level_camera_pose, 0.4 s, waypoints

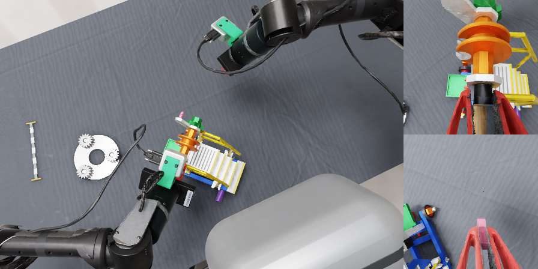R 67 687 340, -33 94 14, 71 14 69, 8. L -52 658 86, 25 71 66, 93 0 -36, 16. Camera 923, 0 97 23, 100 0 0
R517672335467594514571514569008 L487665272525571566593500464016

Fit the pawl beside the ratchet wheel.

R493654307473596509541503591000 L487665271525571566593500464000
